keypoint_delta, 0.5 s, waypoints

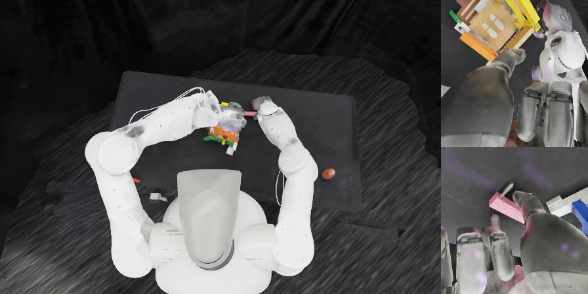R 167 1272 569, 0 100 0, -7 0 -100, 39, tips -48 -72 200, -46 -122 201, -24 -78 98, -3 -82 92, 18 -87 80. L 54 1001 432, 26 77 58, 95 -11 -28, 24, tips -44 76 196, -43 107 196, -25 75 101, -5 78 96, 15 80 86. Camera 1288, -1 96 30, 100 1 0

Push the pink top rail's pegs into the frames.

R496504501498501485501501518t504494498i503509498r500500500 L500500500504500498496501501t500501500i500499500l500500500
